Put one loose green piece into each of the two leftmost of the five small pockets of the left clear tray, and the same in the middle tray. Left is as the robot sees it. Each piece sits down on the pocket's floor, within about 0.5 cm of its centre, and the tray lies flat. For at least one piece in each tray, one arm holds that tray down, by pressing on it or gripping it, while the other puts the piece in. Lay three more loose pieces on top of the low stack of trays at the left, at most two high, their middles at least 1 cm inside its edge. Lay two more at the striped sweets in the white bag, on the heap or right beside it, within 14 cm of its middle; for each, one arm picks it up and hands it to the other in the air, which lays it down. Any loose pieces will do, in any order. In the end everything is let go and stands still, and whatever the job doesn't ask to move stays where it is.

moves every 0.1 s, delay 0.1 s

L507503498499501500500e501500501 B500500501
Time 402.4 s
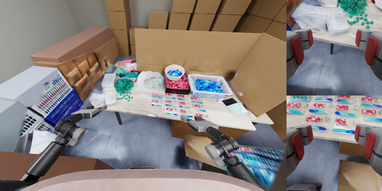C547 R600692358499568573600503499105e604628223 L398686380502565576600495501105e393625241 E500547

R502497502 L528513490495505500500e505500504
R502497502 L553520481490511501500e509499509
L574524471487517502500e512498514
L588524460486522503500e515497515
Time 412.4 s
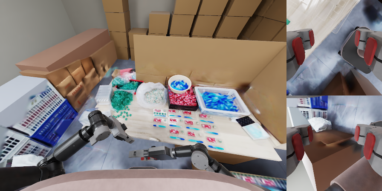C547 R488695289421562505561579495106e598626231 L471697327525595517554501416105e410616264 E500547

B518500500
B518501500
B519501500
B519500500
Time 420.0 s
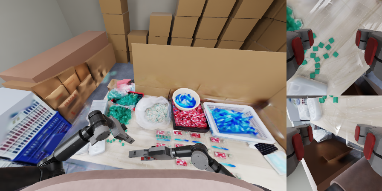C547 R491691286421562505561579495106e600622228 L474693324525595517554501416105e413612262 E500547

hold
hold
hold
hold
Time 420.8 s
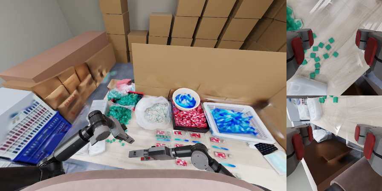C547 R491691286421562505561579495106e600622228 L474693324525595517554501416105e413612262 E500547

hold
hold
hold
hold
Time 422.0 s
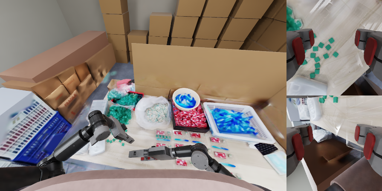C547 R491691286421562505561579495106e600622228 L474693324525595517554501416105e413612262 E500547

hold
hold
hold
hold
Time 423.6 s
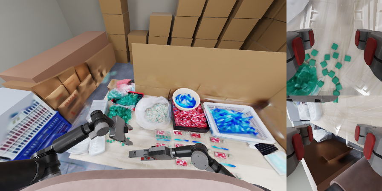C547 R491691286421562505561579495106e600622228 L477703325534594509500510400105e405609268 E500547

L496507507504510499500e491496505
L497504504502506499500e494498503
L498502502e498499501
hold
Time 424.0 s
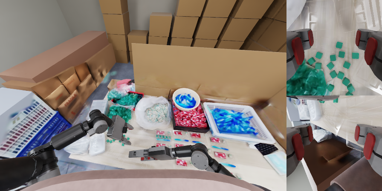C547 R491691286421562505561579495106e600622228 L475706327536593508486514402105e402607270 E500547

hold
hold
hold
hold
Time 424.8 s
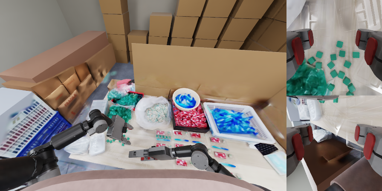C547 R491691286421562505561579495106e600622228 L475706327536593508486514402105e402607270 E500547

hold
hold
hold
hold
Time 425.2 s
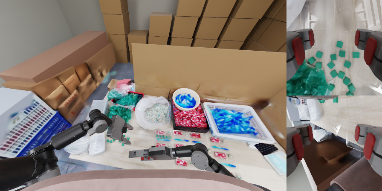C547 R491691286421562505561579495106e600622228 L475706327536593508486514402105e402607270 E500547

L500503500500500500460
L499506500500500500460
L499508500500500500460
L499508500500500500460
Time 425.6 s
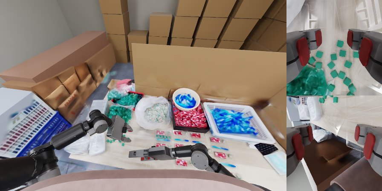C547 R491691286421562505561579495106e600622228 L475708328536593509486514402048e402607270 E500547

L499508500500500500485
L499508500500500500489
L499508500500500500505
L499508500
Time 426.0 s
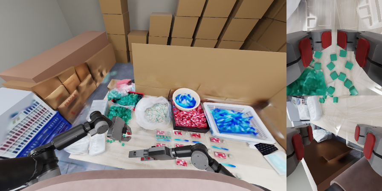C547 R491691286421562505561579495106e600622228 L474711328536593509486515402012e403607270 E500547

L500508500
L500508500
L500508499
L500508499
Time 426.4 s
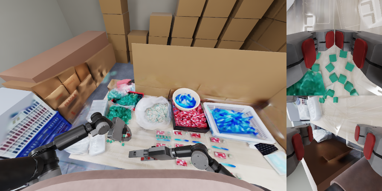C547 R491691286421562505561579495106e600622228 L474714328536593509486515402010e403607270 E500547

L500506500
L500505500
L500504500
L499503499
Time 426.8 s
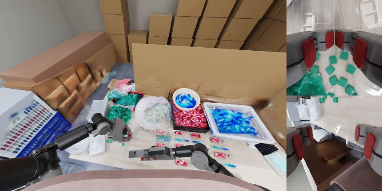C547 R491691286421562505561579495106e600622228 L475716328537593509486515402010e404607270 E500547

L499502497
L500502494
L499500492
L497501491
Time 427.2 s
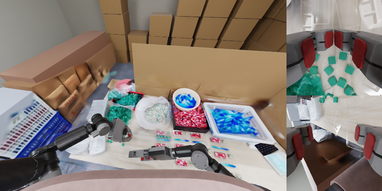C547 R491691286421562505561579495106e600622228 L475716327537592509486515402010e404608269 E500547

L497501490
L497501490
L497501489
L497501489
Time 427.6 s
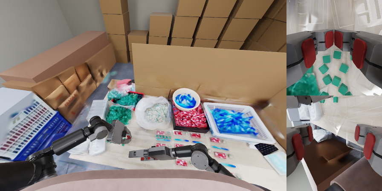C547 R491691286421562505561579495106e600622228 L474716323537592509486515402010e401610266 E500547

L497501489
L497501490
L498499494e501505492
L499497497e503503495
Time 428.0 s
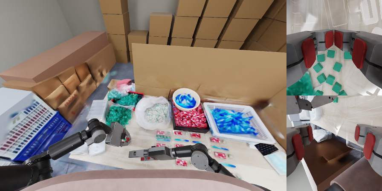C547 R491691286421562505561579495106e600622228 L473716320537593509486515402010e399612263 E500547

L500492499
L501487500
L500490499498500499540
L500494499497501498540
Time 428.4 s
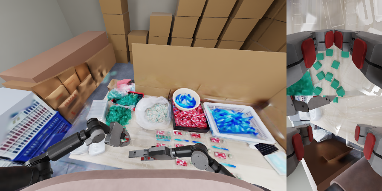C547 R491691286421562505561579495106e600622228 L473713318537593508486514402024e399613262 E500547

L499493499495502496540
L499491498493502495540
L499489500493502495539
L500489500494502495521
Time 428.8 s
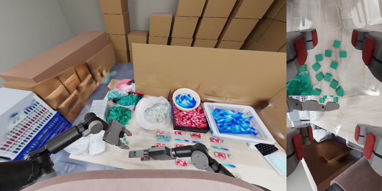C547 R491691286421562505561579495106e600622228 L472710317542591499483507402095e398609267 E500547

L499492500495501496505
L499494500496501497500
L500497500
hold
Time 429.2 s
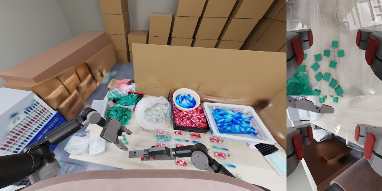C547 R491691286421562505561579495106e600622228 L472707317547588492481501402106e397605272 E500547

hold
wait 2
L500503499500501500460
L500506499500502500460
L500508499500502500481
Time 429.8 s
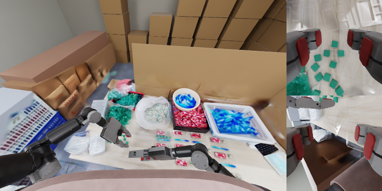C547 R491691286421562505561579495106e600622228 L471708316547588491480500402062e398605273 E500547

L500508499500502500487
L500507499500502500520
L500507499500502500500
L500508499500502500507
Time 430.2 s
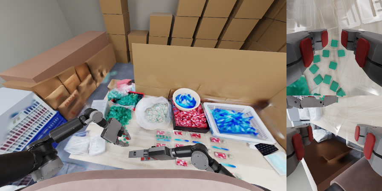C547 R491691286421562505561579495106e600622228 L471711316546588489477500403041e400603274 E500547

L500508499
L500507500
L500507500
L501507500500500500507
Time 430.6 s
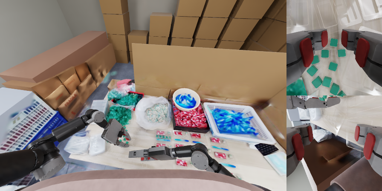C547 R491691286421562505561579495106e600622228 L471714316546588489475500403042e402603275 E500547

L500507500
L500506500500500500493
L500505500500500500495
L500503500500500500507
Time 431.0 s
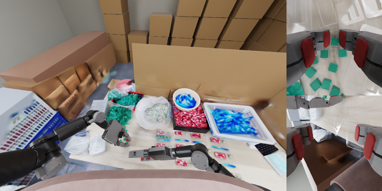C547 R491691286421562505561579495106e600622228 L471717316546588489475501403032e403602276 E500547

L500502500499500500495
L500502499
hold
L500501500500500500496
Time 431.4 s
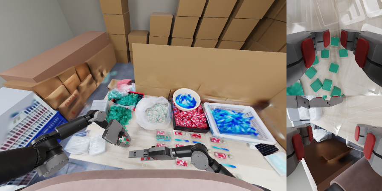C547 R491691286421562505561579495106e600622228 L471718316546588488475500403032e405600278 E500547

hold
L501501500500500500496
L500501499500500500495
L500501499
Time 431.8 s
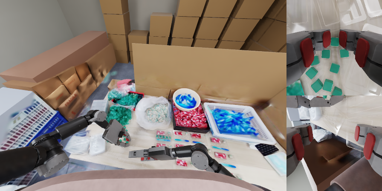C547 R491691286421562505561579495106e600622228 L472718316547588489475501403022e405600278 E500547

L500501500
hold
hold
L500499500
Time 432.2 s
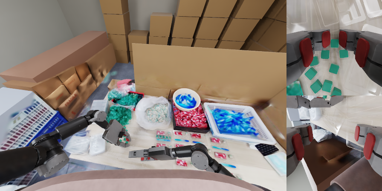C547 R491691286421562505561579495106e600622228 L472718316547588488475500403021e405600278 E500547

L500498500
L501493500
L500487500
L496483498500505500500
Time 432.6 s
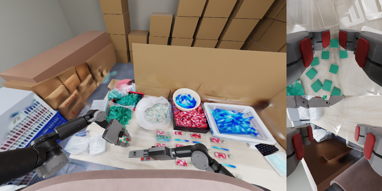C547 R491691286421562505561579495106e600622228 L472716316547587488476500403021e404600278 E500547

L493482496500510500500
L494483499501512500500
L495486499501512500500
L498492500500507500500
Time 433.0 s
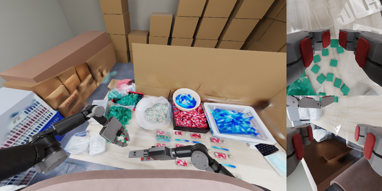C547 R491691286421562505561579495106e600622228 L469709314544588482462500408021e403598280 E500547

L500497501
hold
hold
hold
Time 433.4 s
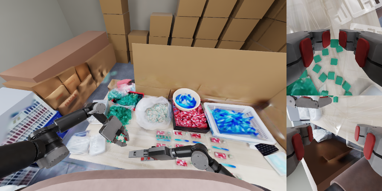C547 R491691286421562505561579495106e600622227 L468708314543588480458500409021e405594283 E500547

R500497500500500500460
R500494500501500500460
R500493500500500500460
R500492500500500500460
R500492500500500500482
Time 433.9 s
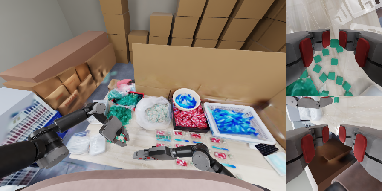C547 R492689286422562506562579495026e600622227 L469708314543588480458500409021e405594283 E500547

R500492500500500500488
R500492500
R500492500
R500496500
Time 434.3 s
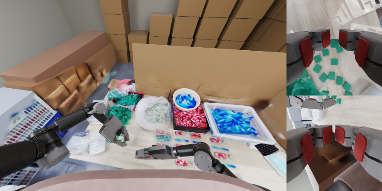C547 R492686287422562506562579495011e600622227 L469708314543588480458500409021e405594283 E500547

R499499500
hold
hold
hold
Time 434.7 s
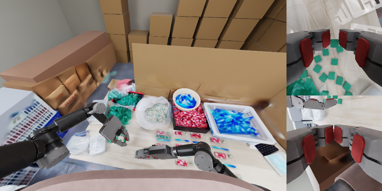C547 R492685287422562506561579495011e600622227 L469708314543588480458500409021e405594283 E500547

hold
R498501501e499500502
R493505501e496500504
R486510501e493500507
R479513502499499501500e490500510
R475516502e487499513
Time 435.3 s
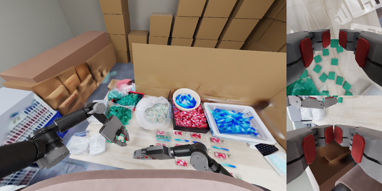C547 R486689286421561505561579495011e597622229 L469708314543588480458500409021e405594283 E500547

R472519503499500502500e486498514
R471522502e485498515
R472523502e483497516
R473523501e483496516
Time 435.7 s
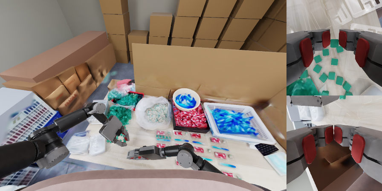C547 R475697288420560504560580494011e592621235 L469708314543588480458500409021e405594283 E500547

R476523500e483495516
R480522500e484494515
R484521500500501499500e486494514
R488518500501501498500e488495512
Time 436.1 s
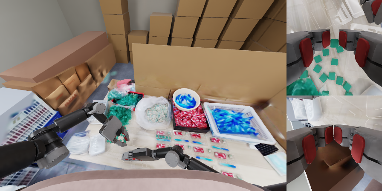C547 R466706288420560505560580494011e585619241 L469708314543588480458500409021e405594283 E500547

R491515499e489495510
R494511500e491495508
R497506501500500499500e495497505
R499502501e499499501
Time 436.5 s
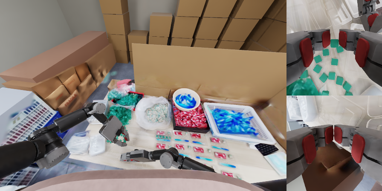C547 R463712288421561505561579494011e581617245 L469708314543588480458500409021e405594283 E500547

hold
hold
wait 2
R500501500
R500502500
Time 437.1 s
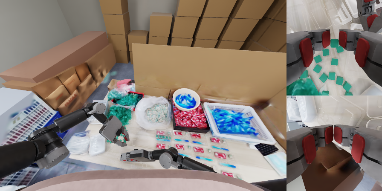C547 R462713288422562506562579494011e580617246 L469708314543588480458500409021e405594283 E500547

R500503500
R500502500e507500509
R500502500e509500509
R502504500
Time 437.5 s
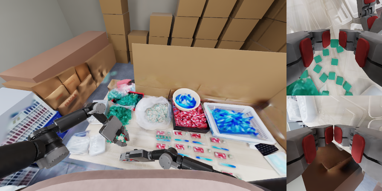C547 R462713288421561506561579494011e581617248 L469708314543588480458500409021e405594283 E500547

R501504500
R500502500
R500502500
R500503500
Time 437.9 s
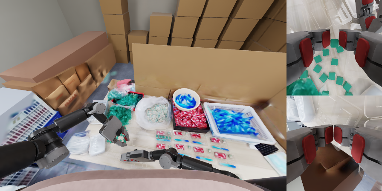C547 R462714288422562506562579494011e581616250 L469708314543588480458500409021e405594283 E500547

R500503500
R500502500
R500500500
hold
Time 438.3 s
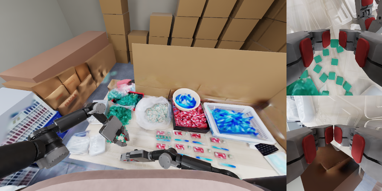C547 R462715288422562506561579494011e581616250 L469708314543588480458500409021e405594283 E500547

hold
hold
R500501500
R500502500
